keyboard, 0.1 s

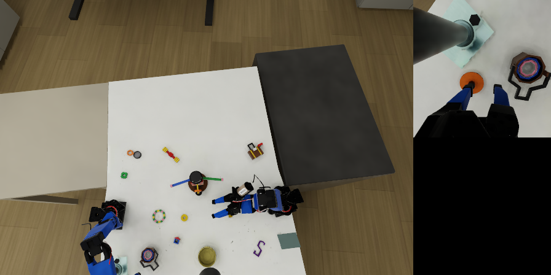R 21 833 27, -98 19 -5, 6 49 87, 47. L -252 834 -208, -1 100 0, 63 0 78, 32. Camera 894, -1 94 33, 100 1 0

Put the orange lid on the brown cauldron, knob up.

L> d1 s3
